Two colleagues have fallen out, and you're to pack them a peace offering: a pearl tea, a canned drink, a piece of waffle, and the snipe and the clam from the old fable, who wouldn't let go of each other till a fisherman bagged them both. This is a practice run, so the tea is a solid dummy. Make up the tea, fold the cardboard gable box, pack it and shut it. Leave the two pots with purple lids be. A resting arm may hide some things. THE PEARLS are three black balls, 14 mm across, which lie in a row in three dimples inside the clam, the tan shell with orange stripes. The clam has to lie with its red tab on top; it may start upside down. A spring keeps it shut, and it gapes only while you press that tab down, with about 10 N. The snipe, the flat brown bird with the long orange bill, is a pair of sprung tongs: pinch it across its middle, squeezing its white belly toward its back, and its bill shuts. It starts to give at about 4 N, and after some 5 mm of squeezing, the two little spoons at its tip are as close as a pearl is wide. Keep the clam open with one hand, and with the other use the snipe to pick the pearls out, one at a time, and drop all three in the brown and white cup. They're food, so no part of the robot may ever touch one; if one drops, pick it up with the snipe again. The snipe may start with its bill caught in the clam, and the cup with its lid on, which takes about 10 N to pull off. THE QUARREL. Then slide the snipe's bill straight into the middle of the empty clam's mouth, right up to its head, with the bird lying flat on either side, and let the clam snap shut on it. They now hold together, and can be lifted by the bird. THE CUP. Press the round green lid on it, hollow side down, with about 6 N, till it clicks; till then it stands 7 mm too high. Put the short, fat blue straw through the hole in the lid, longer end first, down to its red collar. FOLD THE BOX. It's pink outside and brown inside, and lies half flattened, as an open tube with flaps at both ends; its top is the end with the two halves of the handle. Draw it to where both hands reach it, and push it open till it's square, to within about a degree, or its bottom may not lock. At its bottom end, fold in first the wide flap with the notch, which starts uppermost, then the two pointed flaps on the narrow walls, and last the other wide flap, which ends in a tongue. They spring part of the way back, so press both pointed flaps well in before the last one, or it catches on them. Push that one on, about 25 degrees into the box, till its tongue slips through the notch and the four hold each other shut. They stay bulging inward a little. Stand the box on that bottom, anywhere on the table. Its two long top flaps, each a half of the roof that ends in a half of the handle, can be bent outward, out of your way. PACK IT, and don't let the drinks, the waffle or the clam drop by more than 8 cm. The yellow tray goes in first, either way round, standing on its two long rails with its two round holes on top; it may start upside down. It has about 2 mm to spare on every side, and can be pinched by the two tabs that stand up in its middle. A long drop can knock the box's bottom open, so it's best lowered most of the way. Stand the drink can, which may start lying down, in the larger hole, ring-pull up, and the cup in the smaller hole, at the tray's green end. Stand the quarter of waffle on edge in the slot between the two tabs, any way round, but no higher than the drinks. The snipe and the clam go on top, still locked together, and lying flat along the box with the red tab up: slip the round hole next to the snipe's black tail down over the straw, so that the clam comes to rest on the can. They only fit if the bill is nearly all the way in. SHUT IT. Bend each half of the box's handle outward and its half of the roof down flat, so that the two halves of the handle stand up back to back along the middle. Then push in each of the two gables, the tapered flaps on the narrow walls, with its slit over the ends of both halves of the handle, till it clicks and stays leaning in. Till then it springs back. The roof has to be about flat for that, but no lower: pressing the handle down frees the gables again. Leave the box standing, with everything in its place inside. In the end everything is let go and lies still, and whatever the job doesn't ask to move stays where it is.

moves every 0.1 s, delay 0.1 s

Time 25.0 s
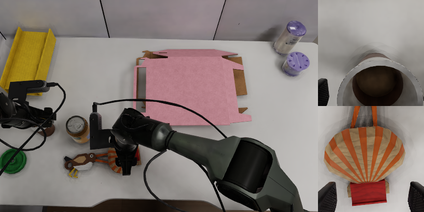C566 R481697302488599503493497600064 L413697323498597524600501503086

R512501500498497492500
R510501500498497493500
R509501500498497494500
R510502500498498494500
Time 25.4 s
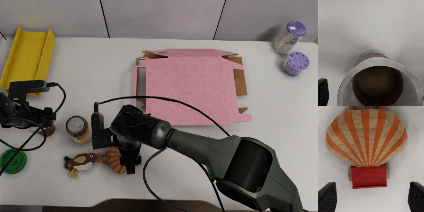C566 R484695302494600501490498600064 L413697323498597524600501503086

R509502500498498494500
R506502500499498495500
R503503500499498497500
R501504500
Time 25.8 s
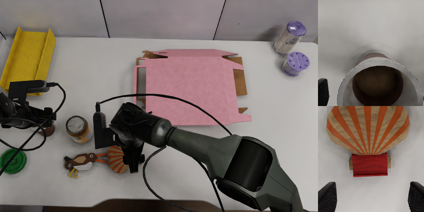C566 R487695302499600501489499599064 L413697323498597524600501503086

R500505499
R500504499
R500504499
R500505499
R500505499
R500504499
R500504499
R500505499
R500505499
R500504499
R500504499
R500505499
R500505499
R500515499
R501524499
R501529498499498499500
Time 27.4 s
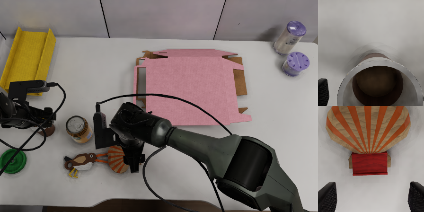C566 R487695302500600500489500599064 L413697323498597524600501503086

R500529498
R499524499
R499517500
R499515500
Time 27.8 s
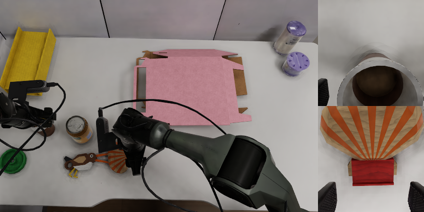C566 R488702302500600500488500599064 L413697323498597524600501503086

R499515500
R500516499
R500517499499498499500
R500517499
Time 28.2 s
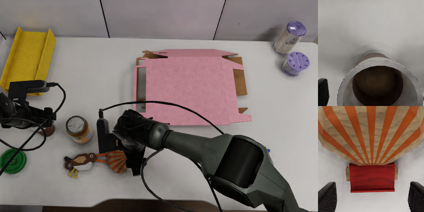C566 R488704302500600500488500599064 L413697323498597524600501503086

R500515499
R500512499
R500509499
R500508499
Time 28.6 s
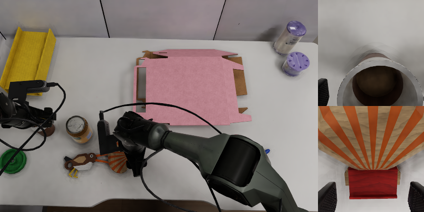C566 R488707302500600500487500599064 L413697323498597524600501503086

R500508499
R500506499
R500504499
hold
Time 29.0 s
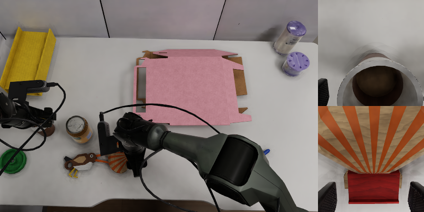C566 R488709302501600499486501599064 L413697323498597524600501503086

hold
hold
R500500500500500500471 L500500500500500500468
R500500500500500500471 L500500500500500500468
R507499500500500500484 L503486503501500500481
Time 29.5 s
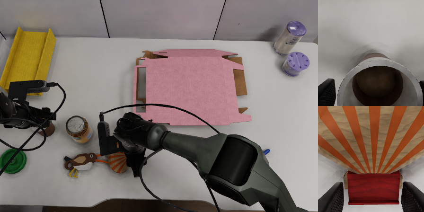C566 R488709302501600499486501599048 L413697323498597524600501503068

R514499500500500500492 L507472506501500500493
R522499500500499500492 L517468514502500500493
R528499501499499499492 L525471522504500500493
R529499501 L527477524504500500490
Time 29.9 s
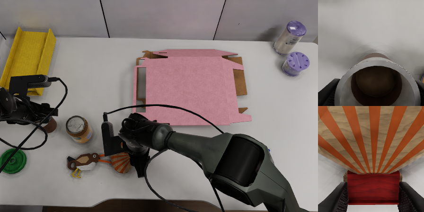C566 R491709302500600500486500599044 L417691325499597525600500502062

R530499501500498499490 L531482523503499500490
R531499500 L534486522
R532499500 L534491521501499500490
R533499501500498499490 L535499518
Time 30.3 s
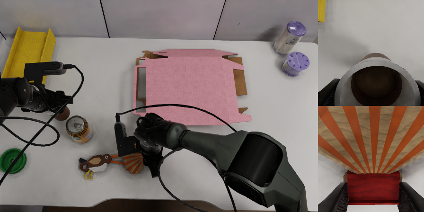C566 R501709302500600500484500599044 L428685332500596529600500501062

R533499502 L536505515498499500490
R532499502 L535508514497499500490
R534499502500498499490 L535514512496499501490
R534499501 L532516510496498501490
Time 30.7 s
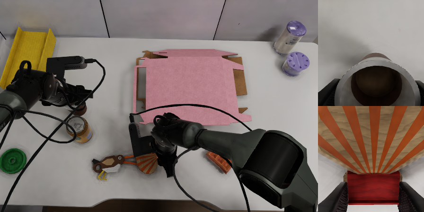C566 R509709302500600499483501598044 L439686336501596528600499501062

R531499501 L528517508497498501490
R528500501 L516516506
R525500500500499499490 L506514505
R523500500 L501512506
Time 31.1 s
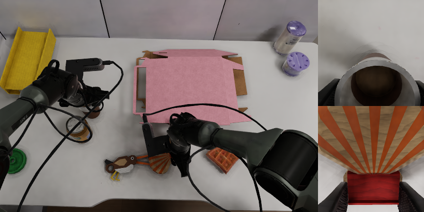C566 R519709302500600500481500598044 L449692337500597524600500502062

R520500500 L500510506
R516500500500498499490 L499509503
R514500499 L499507502
R513501499 L499505502
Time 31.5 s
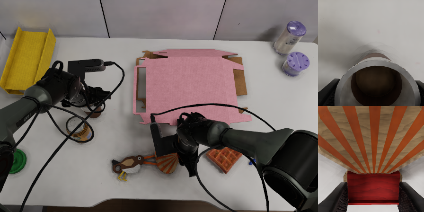C566 R524709303500600500481500598044 L449695338500597525600500503062

R514501499 L499503502
R514502499 L499503501
R514502499 L499503501
R511502499 L499503501
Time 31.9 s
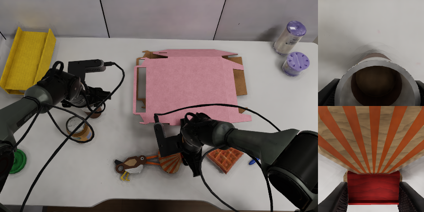C566 R527709303499600500480499598044 L449695338500597525600500503062

R510502498 L499502502
R508502498 L499502502
R507502498 L499502502
R507502498499499498490 L499501502
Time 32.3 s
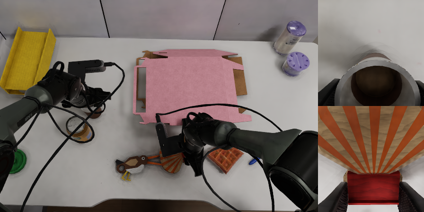C566 R527709303499600501480499598044 L449696338499597524600500503062

R507502498 L499501502
R507502498 L499501502
R507502498 L499501502
R507502498 L499501502
R507502498 L499501502
R506501498
R504501498
R503501498
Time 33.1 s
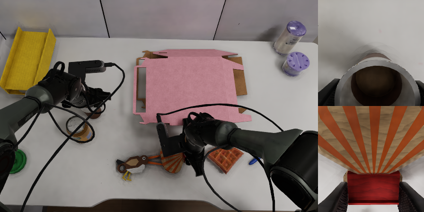C566 R528709303499600501480499598044 L449696338499597524600500503062

R503501498
R503501498
R503501498
R503501498
R503501498
R502501498
R502501499
R502501499
R502501499
R502501499
R502501498
R502501498499500499517 L500500500500500500521
R502501498499500499517 L500500500500500500521
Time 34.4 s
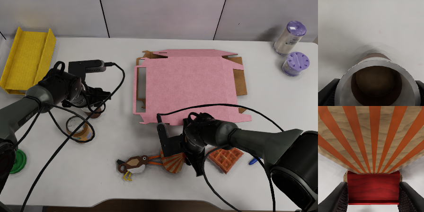C566 R529709303500600501480499598046 L449696339499597524600500503065

R500488499499504500509 L499483496501502501514
R495473501499509502500 L497466493502503502500
R493471502499516503494 L492465498508508505500
R490474504500523505494 L489473505513512507500
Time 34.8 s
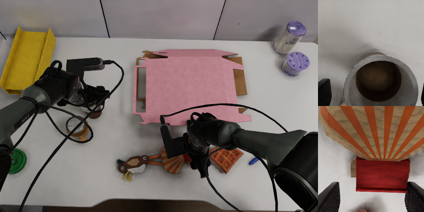C566 R532707301503600498482502598057 L448691339499596527600501502081

R489481504500527506491 L489486509515516509500
R489484504500528506494 L490495510515518509500
R488485504500528506492 L493497510515519508500
R488486503500528506494 L495496510516519508500
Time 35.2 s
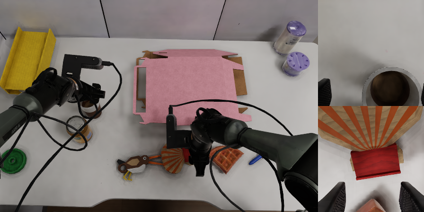C566 R532703301501600497507503600046 L446686343497590543599510487081

R488487503499528506492 L499495507516520507500
R489487503499528506494 L503494505516520507500
R489488503499528506492 L507494502515521506500
R489488503499528506494 L509494499513521505500
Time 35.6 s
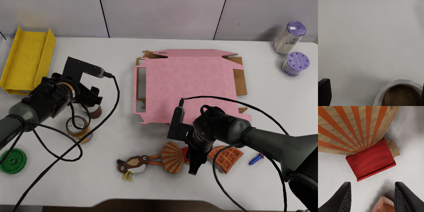C566 R532702301498600496534505594036 L445685346502581558593521468081

R490488503499527506492 L513495493512521503495
R490489502499527506494 L517495488512521502495
R490489503499528506491 L520496483511523501500
R490489503498528506494 L522496480511524501500
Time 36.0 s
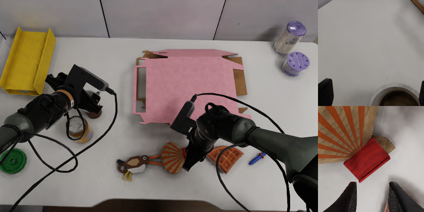C566 R532700300495600495555507583027 L449684345513574566584527454078

R490489503498528506492 L523497477510524500500
R490489503498528506494 L525498474509524499500
R489489504498528506491 L525500471508523498500
R489489504498528506494 L526502468508524497500
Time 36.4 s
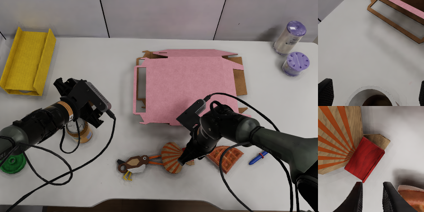C566 R532699300492599494578510562015 L457683339533565568568533434077

R490488504498527506494 L527505465506524497500
R490488504498527505500 L527507462505524496500
R490490504499520505500 L519506472503517497500
R490490504499519505495 L517510470501516497495
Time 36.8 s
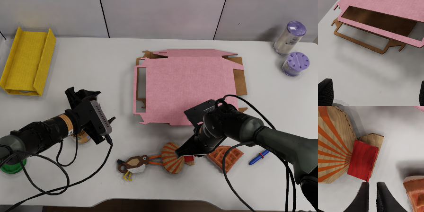C566 R532698299488599494591513539006 L466684329553559561551536422077

R490490505499519505495 L518515467499516497495
R490489504499518505500 L516516467498515497500
R489490504500512505500 L515520465495514497500
R489491504501507504500 L514523463493513496500
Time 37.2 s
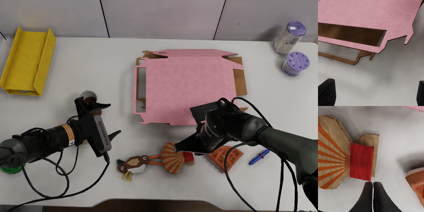C566 R531698299487599493596515523000 L471687320565556551538534414073

R490492504502504504500 L514526462491513496500
R490492504502503504500 L512528460489511496500
R490492504502503504500 L509528461487510496500
R490491505502503504500 L507526464487508496500
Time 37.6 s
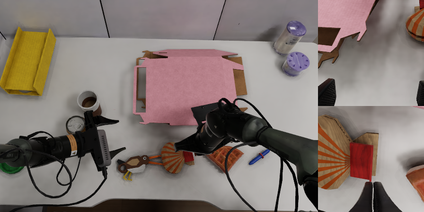C566 R531698299486599493597515521000 L476695310573557537527524407073

R489491505502503504500 L505519472490506497500
R489491505502503504500 L503514475492504498500
R489491505502503504500 L503512477492503498500
R489491505502503504500 L502511477492503498500
